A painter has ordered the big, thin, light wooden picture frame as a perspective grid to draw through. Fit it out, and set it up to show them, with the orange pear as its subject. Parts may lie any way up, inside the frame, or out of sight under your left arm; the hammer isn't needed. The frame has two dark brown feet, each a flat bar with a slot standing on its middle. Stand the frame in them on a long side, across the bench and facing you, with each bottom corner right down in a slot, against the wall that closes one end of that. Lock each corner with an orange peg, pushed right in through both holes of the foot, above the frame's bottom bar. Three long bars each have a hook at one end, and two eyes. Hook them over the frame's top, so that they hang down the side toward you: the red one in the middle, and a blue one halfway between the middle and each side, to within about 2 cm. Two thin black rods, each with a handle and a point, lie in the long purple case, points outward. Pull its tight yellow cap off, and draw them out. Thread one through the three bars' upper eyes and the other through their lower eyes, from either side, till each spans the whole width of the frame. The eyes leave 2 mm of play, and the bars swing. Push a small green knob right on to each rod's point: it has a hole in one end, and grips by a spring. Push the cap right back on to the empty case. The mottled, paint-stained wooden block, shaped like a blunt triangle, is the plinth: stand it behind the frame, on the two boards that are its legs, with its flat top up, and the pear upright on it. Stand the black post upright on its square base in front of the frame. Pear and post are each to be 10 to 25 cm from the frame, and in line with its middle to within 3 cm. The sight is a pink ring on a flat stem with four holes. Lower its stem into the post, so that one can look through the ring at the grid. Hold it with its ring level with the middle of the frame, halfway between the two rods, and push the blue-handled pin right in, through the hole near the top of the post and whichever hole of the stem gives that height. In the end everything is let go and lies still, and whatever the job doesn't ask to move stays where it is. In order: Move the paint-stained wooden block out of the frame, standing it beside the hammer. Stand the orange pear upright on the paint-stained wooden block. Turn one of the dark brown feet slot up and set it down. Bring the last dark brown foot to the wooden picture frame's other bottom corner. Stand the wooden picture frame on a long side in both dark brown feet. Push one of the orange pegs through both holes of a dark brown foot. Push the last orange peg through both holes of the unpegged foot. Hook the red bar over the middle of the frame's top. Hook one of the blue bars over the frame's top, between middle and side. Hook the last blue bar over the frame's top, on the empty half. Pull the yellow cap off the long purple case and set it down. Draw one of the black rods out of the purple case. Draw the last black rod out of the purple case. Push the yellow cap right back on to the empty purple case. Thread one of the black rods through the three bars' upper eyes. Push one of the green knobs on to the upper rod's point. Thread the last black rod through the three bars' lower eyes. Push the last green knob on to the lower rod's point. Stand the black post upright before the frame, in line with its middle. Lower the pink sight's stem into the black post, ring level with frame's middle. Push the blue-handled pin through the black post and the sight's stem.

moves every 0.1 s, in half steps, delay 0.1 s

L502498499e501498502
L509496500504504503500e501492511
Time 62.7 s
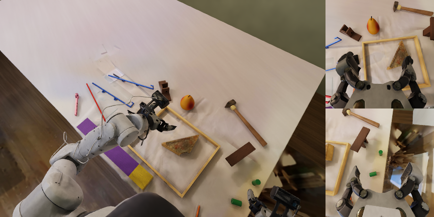C560 R595683266542561567584500446121e569682155 L503677346560561551566497425120e404684300

L517492498507510505500e502484521
L524488499509514509500e505476531
L528484501512518510500e506466542
L530480505515520512500e505456549
L528480510518520518500e505446554
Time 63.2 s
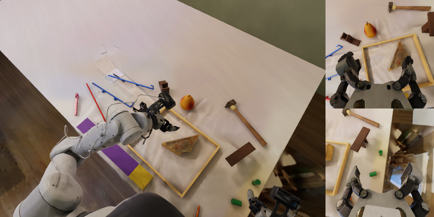C560 R595683266542561567584500446121e569682155 L509674346562562548556509417120e405677307

L524480515519520519500e505436556
L516480526520518521500e498426553
L502480538522514525500e495418550
L488478551521510527500e489410544
L473474564519506528500e482406534
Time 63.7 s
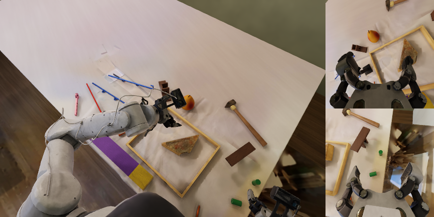C560 R595683266542561567584500446121e569682155 L512670353556566550538533414120e403659318

L453468579518502527500e472404524
L434464589517496525500e463406511
L413460597514490522500e456410498
L396456599510484519500e451416487
L377452602506480515500e445426477
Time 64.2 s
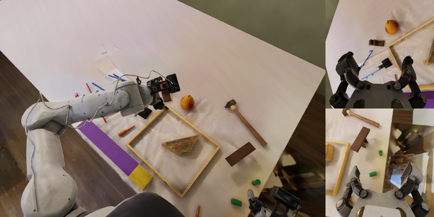C560 R595683266542561567584500446121e569682155 L497664371541570558532549419120e395640321

L365452595500478509500e439438466
L351452587497474504500e437452456
L347458573495472496500e437468452
L346468560493472490500e438486447
L350480545490474485500e442500445
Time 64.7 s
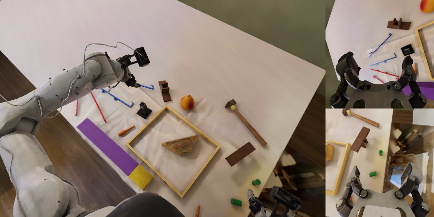C560 R595683266542561567584500446121e569682155 L458653393525573563548547426120e379627311

L360494530487476480500e447512446
L371506520485478476500e454524447
L389516513485480472500e463536454
L408522505486484469500e471542457
L428530500487488471500e476544463
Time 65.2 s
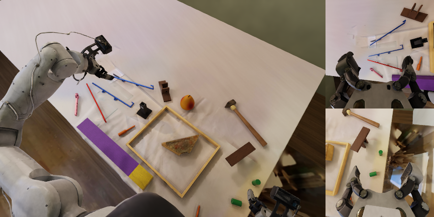C560 R595683266542561567584500446121e569682155 L428655397531575558568525431120e369632299

L444532497490490472500e483544468
L460532496491492473500e489542474
L470530495492494475500e494538480
L482526496492496480500e497532486
L489520497494498485500e499524489
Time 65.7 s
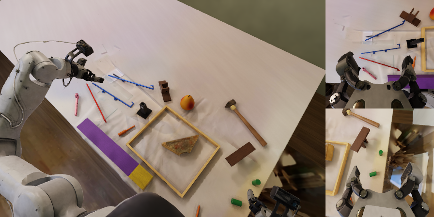C560 R595683266542561567584500446121e569682155 L419663396544572554575503434120e366641292

L495510498498500492500e499514494
L497504499e500506496
hold
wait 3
Re504496498
R500496500497494499500e510486493
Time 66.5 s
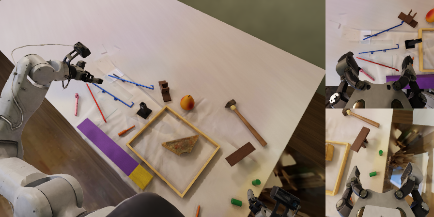C560 R595683266542561567584500446121e570681155 L418664396546571553575500434120e365644291

R497492499494488497500e519470485
R500486496493484495500e526456477
R500482491491480496500e528444472
R502478487492478497500e530432466
R503474485492480497500e528424463
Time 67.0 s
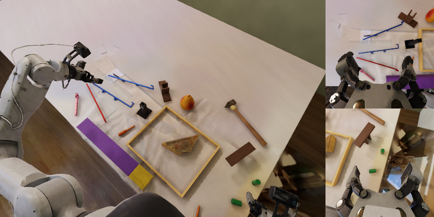C560 R593681265533565569591497460121e574672150 L418664396546571553575500434120e365644291

R502470478492482497500e523418463
R499466476494482501500e516416462
R499464476495484503500e508418464
R501460477495488503500e503422467
R500464478497492504500e498430470
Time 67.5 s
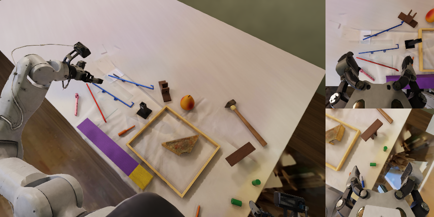C560 R590673260519570569597497477121e578653141 L418664396546571553575500434120e365644291

R499466480500494504500e492442472
R499474485e492456480
R502482490e494474489
R503492496e497490495
hold
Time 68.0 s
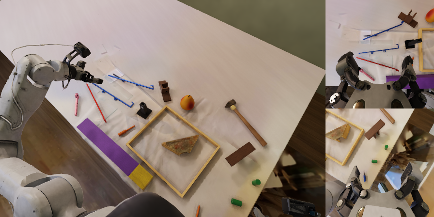C560 R590667256514571569598500480121e578641136 L418664396546571553575500434120e365644291

hold
hold
hold
L518506486500502500479
L535510473498506501479
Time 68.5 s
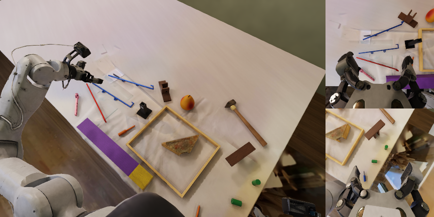C560 R590667256514571569598499480121e578641136 L418664396547571553575500434117e365644291

L562518454499512503486
L576524442499514503500
L592530429499516503500
L598532424497518504500
L602532419497520504500
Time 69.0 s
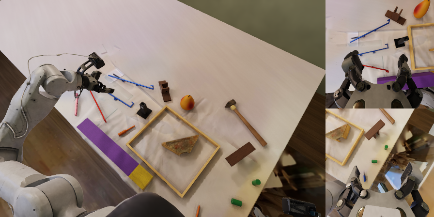C560 R590667256514570569598500480121e578641136 L436669383551572548568500427100e365646289

L602532419499518503500
L602532419499520503500
L604534419498520505500
L602532419498520505500
L604532419498520505500
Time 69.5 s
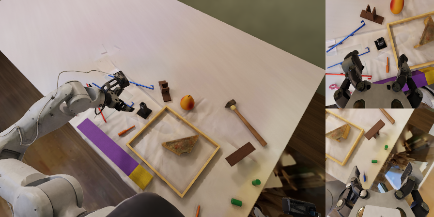C560 R590667256514570569598500480121e578641136 L462677364556573538556501417100e366643291

L602534419497520504500
L601536418497522504500
L600538419498520505500
L600538419498520505500
L600540419498520505500
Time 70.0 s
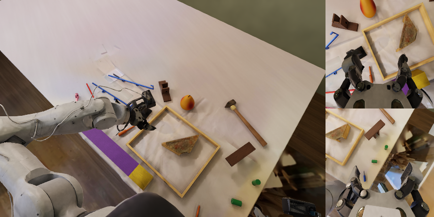C560 R590667256514570569598500480121e578641136 L491685343561574527540500408100e377630307

L597542422498520505500
L592544425500520504500
L586544432500516504500
L577542444500514504500
L569542455500512504500
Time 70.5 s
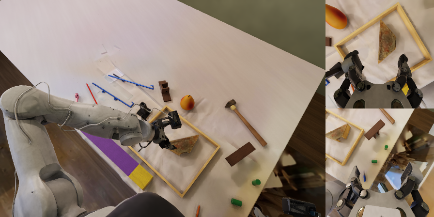C560 R590667256514570569598500480121e578641136 L512693327563576518528500404100e398616322

L548546475499506503500
L532546492
L518540500
L513528500
L506514499
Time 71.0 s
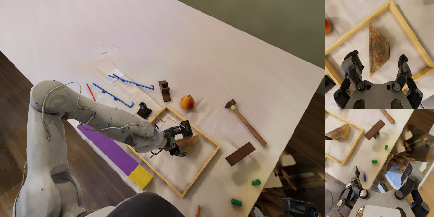C560 R590667256514570569598500480121e578641136 L522704323562577516524500403100e414616327

L503504501
hold
hold
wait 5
L504512500
L510524502
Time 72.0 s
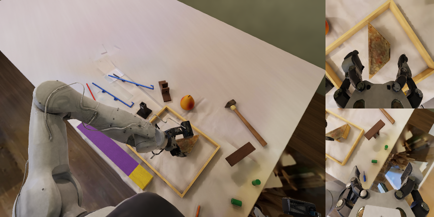C560 R590667256514570569598500480121e578641136 L523705323562577516524500403100e416617328

L513534504
L516536505
L513532504
L513526502
L508518503500502500500
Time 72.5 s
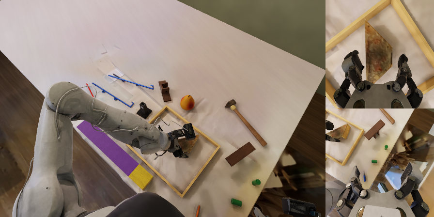C560 R590667256514570569598500480121e578641136 L526712324562577516524500403100e421620329

L507514501
L503508501
hold
hold
hold
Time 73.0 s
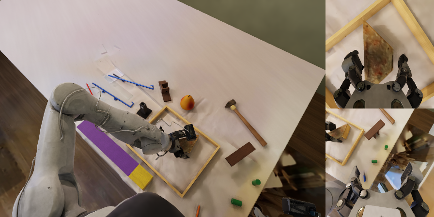C560 R590667256514570569598500480121e578641136 L527714324562577515523500403100e423621329

L500500500500500500460
L500500500500500500460
L500500500500500500460
L500500500500500500460
L500500500500500500460
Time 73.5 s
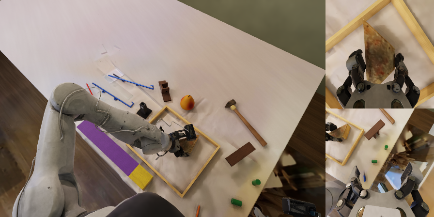C560 R590667256514570569598500480121e578641136 L527714324562577515523500403083e423621329

L500500500500500500460
L500480500
L500462500
L521434514
L541420526502498499490
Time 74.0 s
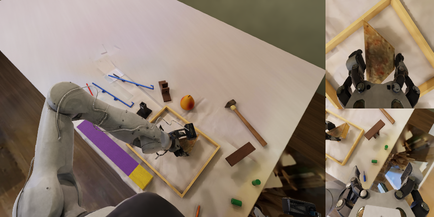C560 R590667256514570569598500480121e578641136 L527710324561577515523500403083e423620329

L581434555503494496490
L610458571501494497490
L617480581502494499490
L618490583502494499490
L613500578502492499490
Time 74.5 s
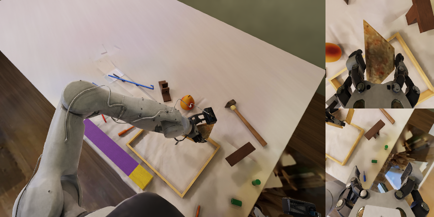C560 R590667256514570569598500480121e578641136 L549699339561577517527500404083e438618328

L611504578501492497490
L595516565499492498490
L581524559500492500490
L547540534
L521550518
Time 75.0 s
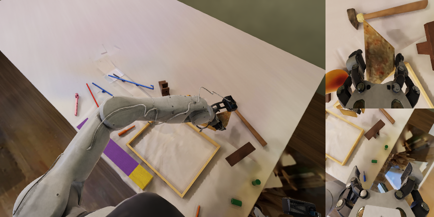C560 R590667256514570569598500480121e578641136 L572703354561577520531500405083e462627321

L504548507
L501534502
L501516502
L501504502
hold
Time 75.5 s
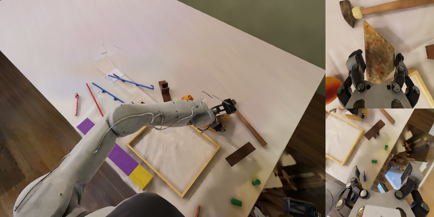C560 R590667256514570569598500480121e578641136 L574712356560577521532500405083e466633319

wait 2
L499504503500502500490
L498508505500506500490
L497512504
L499512503
L500510500
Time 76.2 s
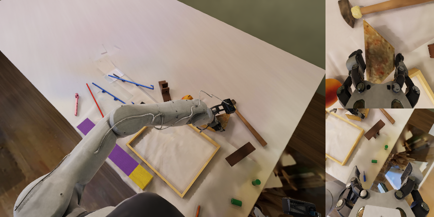C560 R590667256514570569598500480121e578641136 L574713356561577519530500405083e466634319

L500506500
hold
hold
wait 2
L500502500501500502525
L500502500501500502525
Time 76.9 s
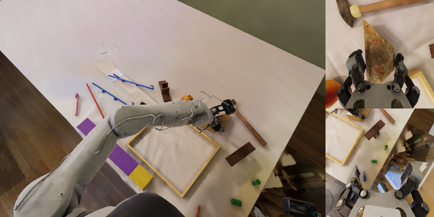C560 R590667256514570569598500480121e578641136 L574714356561577519530500405084e467635318

L500502500500500500522
L498500501500500500506
hold
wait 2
L492484497
L484468495
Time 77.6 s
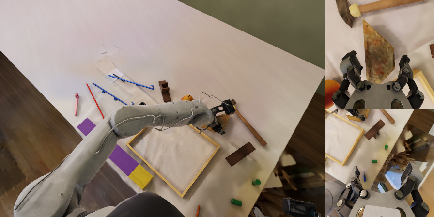C560 R590667256514570569598500480121e578641136 L573714356561577519530501405108e465634319

L471438492
L462416488
L431414489502496495500
L404424489503492492500
L382458494503488492500
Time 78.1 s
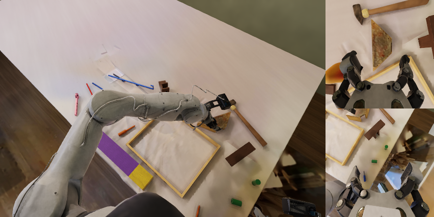C560 R590667256514570569598500480121e578641136 L561698355561576522533501405108e450623325

L376484500503484489500
L381504531503482489500
L394506560503480489500
L427506593505480488500
L454508605503482489500
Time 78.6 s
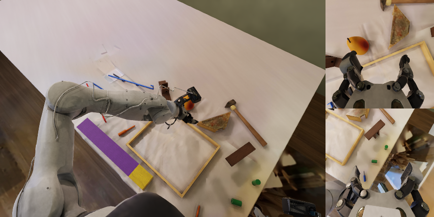C560 R590667256514570569598500480121e578641136 L533695364564569535547501412108e422620329

L478522600503484492500
L492532588503486494500
L512542553501494497500
L520546530
L521538514
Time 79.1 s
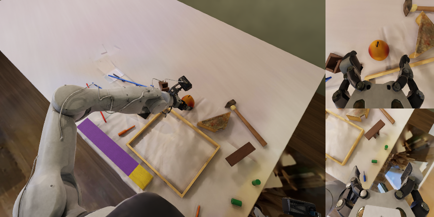C560 R590667256514570569598500480121e578641136 L530701384564564543555500417108e423626330

L515528508
L509512504
L504502500
hold
hold
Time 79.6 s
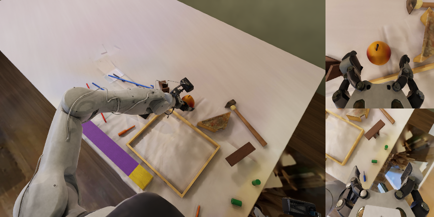C560 R590667256514570569598500480121e578641136 L533706385563565542555500417108e428629330

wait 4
L508512503
L514524509
L517534511
L518534513
L515530512
L512526510
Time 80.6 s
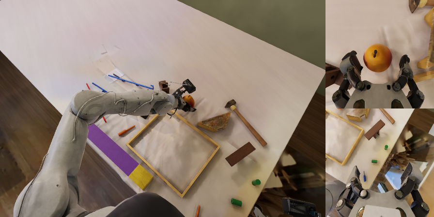C560 R590667256514570569598500480121e578641136 L536712387564564542555500417108e433632330

L509520509
L507516505500498500500
L504508503
hold
hold
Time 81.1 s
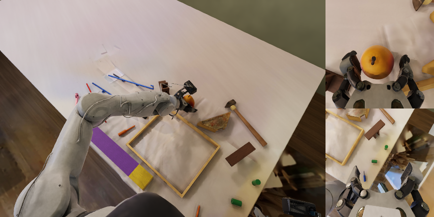C560 R590667256514570569598500480121e578641136 L538715389564564543556500417108e437635329

hold
L501500502500500500460
L501500502500500500460
L500500500500500500460
L499500498500500500460
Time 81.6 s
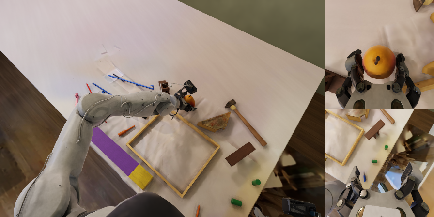C560 R590667256514570569598500480121e578641136 L538715389563564543556500417087e437635329

L499500498500500500460
L500500500500500500460
L498482501
L498466501
L515434494
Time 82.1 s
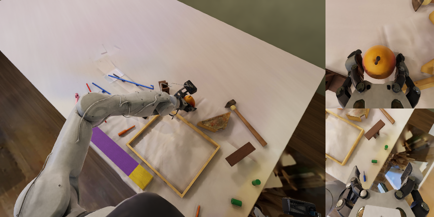C560 R590667256514570569598500480121e578641136 L538714389563565543556500417087e437634329

L530416484
L569420459
L596436441
L614456420
L616464424
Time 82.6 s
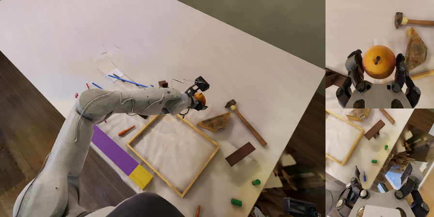C560 R590667256514570569598500480121e578641136 L552698380563565543557500418087e443628328

L608474430
L606480431
L589498442
L579512448
L544534472
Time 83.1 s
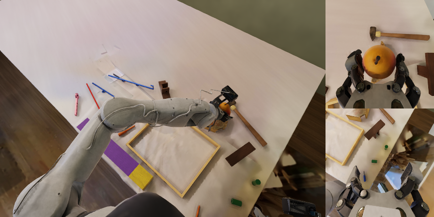C560 R590667256514570569598500480121e578641136 L578694363564564543556500417087e462629321

L519548488
L501546502
L500534500
L500516500
L498506501
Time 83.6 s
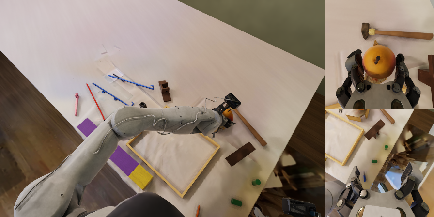C560 R590667256514570569598500480121e578641136 L581703360563564543556500417087e468635317

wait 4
L499506503
L497512504
L498514501
L500512500
L502508499
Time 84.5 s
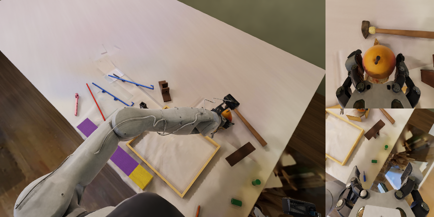C560 R590667256514570569598500480121e578641136 L581705361563564543556500417087e468636317

L502506499
L501504497
hold
hold
hold
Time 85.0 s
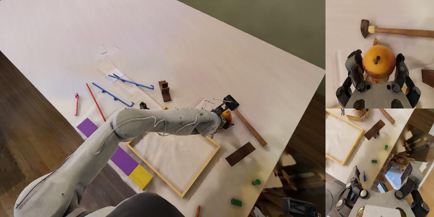C560 R590667256514570569598500480121e578641136 L581706361564564543556500417087e469637317

hold
L500500500500500500518
L500500500500500500518
L500500500500500500516
hold
hold
